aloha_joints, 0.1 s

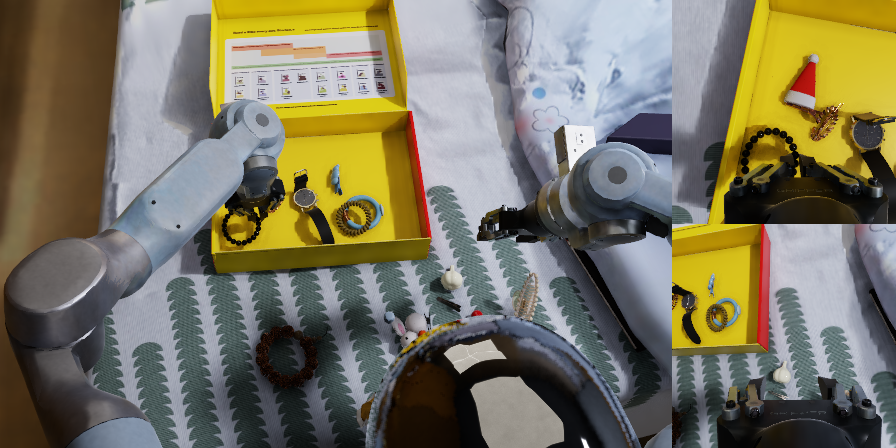R joints 12 13 -51 122 150 -27 62, 420 -252 179, 31 15 -94, -18 -96 -22, 57. L joints -18 -75 69 -57 -149 39 -59, 616 65 33, 13 0 -99, 0 -100 0, 8. Camera -41 104 1223, 46 -12 -88, -25 -97 0
[-0.315, -1.303, 1.204, -0.991, -2.595, 0.686, -1.036, 0.08, 0.210, 0.229, -0.887, 2.131, 2.612, -0.476, 1.074, 0.56]

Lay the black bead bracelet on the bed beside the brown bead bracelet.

[-0.367, -1.269, 1.183, -1.070, -2.664, 0.676, -1.115, 0.02, 0.210, 0.229, -0.887, 2.131, 2.612, -0.476, 1.074, 0.56]
